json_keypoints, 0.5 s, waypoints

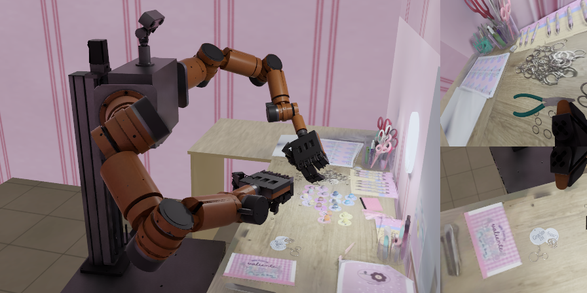R 489 -218 115, -16 15 -98, -89 -44 8, 51, tips -96 -73 150, -104 -125 153, -80 -143 151, -37 -90 44, -19 -109 35. L 683 293 32, 32 47 -82, 72 -69 -12, 51, tips -97 74 149, -103 123 149, -79 143 150, -37 91 42, -18 109 35. Base. Camera 583 -1639 856, -15 93 -34, 99 16 0
{"right": {"points": [508.6, -235.1, 232.2, 520.5, -202.1, 112.2, 457.3, -233.2, 118.2], "thumb": [-96.2, -73.1, 149.6], "index": [-103.9, -125.4, 152.9], "middle": [-79.5, -143.1, 150.7], "ring": [-36.7, -90.1, 43.5], "little": [-19.0, -108.9, 34.6]}, "left": {"points": [644.1, 235.9, 130.1, 707.9, 268.3, 27.5, 657.3, 316.9, 35.7], "thumb": [-96.8, 73.8, 149.3], "index": [-102.6, 123.4, 149.5], "middle": [-79.3, 143.3, 149.9], "ring": [-37.2, 90.5, 41.8], "little": [-18.2, 108.9, 34.6]}, "base": [0.0, 0.0, 0.000]}

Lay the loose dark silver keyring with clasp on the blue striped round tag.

{"right": {"points": [508.8, -235.1, 232.4, 519.9, -202.3, 112.3, 457.8, -233.0, 118.3], "thumb": [-95.8, -72.6, 150.1], "index": [-103.9, -125.5, 153.0], "middle": [-78.9, -142.3, 150.7], "ring": [-37.0, -90.3, 43.2], "little": [-19.3, -109.2, 34.2]}, "left": {"points": [644.0, 236.1, 124.8, 708.0, 268.6, 22.5, 658.1, 316.9, 30.6], "thumb": [-96.6, 73.9, 149.2], "index": [-102.7, 123.5, 149.4], "middle": [-79.5, 143.5, 149.9], "ring": [-37.2, 90.7, 42.4], "little": [-18.4, 109.2, 34.7]}}
